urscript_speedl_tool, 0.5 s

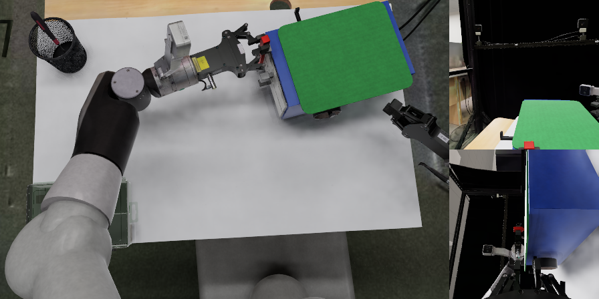R 322 715 204, -77 1 63, 1 100 0, 19. L 68 691 323, 93 3 37, 37 0 -93, 14. Camera 816, 0 98 17, 100 0 0

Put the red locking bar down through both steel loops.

speedl(in_tool([0.000, 0.000, 0.000, 0.00, 0.00, 0.00]), a=5) # right
rq_move(181) # right
speedl(in_tool([0.003, -0.003, 0.001, 0.01, 0.01, 0.00]), a=5) # left
rq_move(255) # left
